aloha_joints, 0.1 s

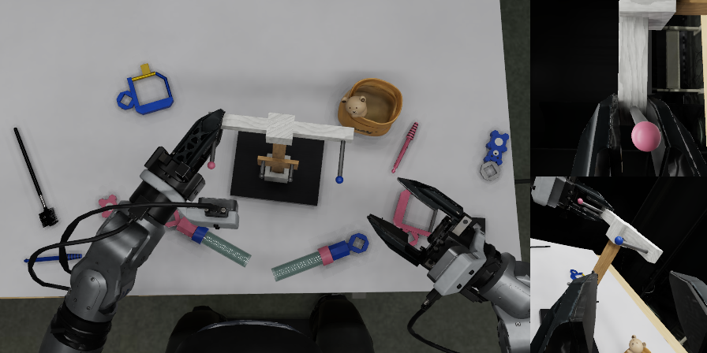R joints 16 -48 -4 -14 32 -39 42, 221 -141 257, 57 81 9, 68 -54 49, 50. L joints -12 34 -8 -33 53 -6 -22, 316 53 264, 80 -60 1, 0 -2 -100, 18. Camera 109 0 1028, 18 0 -98, -1 -100 0
[-0.211, 0.591, -0.148, -0.581, 0.916, -0.112, -0.391, 0.23, 0.271, -0.835, -0.073, -0.250, 0.553, -0.679, 0.731, 0.63]

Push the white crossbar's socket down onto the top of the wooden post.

[-0.193, 0.594, -0.158, -0.549, 0.926, -0.138, -0.352, 0.00, 0.271, -0.835, -0.073, -0.250, 0.553, -0.679, 0.731, 0.63]
